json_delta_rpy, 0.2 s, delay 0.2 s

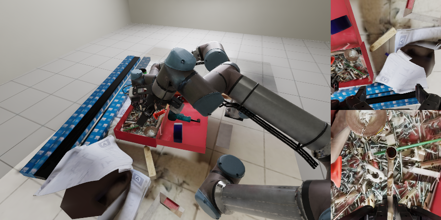R 650 29 76, 0 0 -100, 84 55 0, 11. L 377 381 419, 46 0 -89, -2 100 0, 88. Camera 110 769 872, 31 -68 -66, -91 -42 0

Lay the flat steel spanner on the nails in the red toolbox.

{"right": {"position": {"x": -0.5, "y": 0.0, "z": -2.6}, "grip": 0.00}}
